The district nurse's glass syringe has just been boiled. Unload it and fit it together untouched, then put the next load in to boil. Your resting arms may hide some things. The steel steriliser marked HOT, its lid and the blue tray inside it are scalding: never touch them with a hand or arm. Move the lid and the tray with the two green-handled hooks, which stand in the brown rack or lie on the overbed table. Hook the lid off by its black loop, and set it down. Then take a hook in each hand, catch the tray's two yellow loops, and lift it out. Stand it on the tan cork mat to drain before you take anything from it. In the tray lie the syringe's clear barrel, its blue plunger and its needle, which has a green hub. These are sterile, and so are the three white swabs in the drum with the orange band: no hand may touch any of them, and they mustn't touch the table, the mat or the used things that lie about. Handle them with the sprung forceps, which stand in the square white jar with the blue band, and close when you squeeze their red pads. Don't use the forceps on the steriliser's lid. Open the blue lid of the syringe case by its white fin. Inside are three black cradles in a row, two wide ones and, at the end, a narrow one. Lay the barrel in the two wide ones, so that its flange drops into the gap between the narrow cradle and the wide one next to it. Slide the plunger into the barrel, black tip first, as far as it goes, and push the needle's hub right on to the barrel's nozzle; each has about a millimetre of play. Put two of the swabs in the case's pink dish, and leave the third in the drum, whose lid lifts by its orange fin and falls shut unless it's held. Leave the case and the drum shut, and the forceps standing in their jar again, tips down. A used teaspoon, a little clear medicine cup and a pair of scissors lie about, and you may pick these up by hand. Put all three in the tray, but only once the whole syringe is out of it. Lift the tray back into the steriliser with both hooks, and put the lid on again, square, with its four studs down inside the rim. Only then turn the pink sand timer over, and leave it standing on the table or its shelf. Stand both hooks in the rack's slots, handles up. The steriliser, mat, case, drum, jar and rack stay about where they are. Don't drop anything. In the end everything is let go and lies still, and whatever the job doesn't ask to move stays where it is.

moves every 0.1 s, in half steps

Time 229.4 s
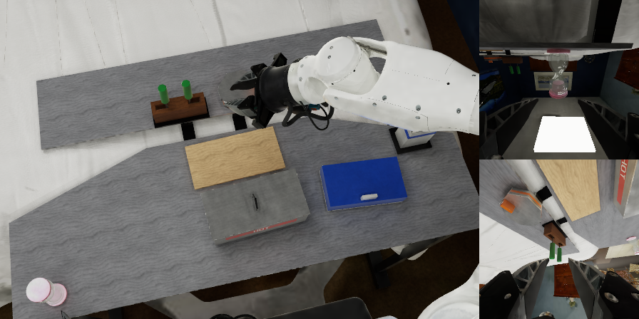C569 R497707363428566522470499405039e605637307 L412733263480480596402501479069e463688163

hold
hold
hold
hold
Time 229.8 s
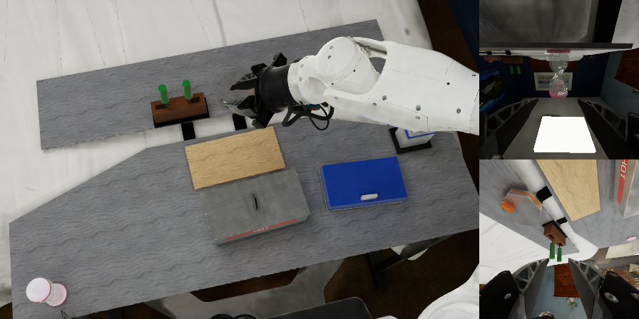C569 R497707363428566522470499405039e605637307 L412733263480480596402501479069e463688163

done
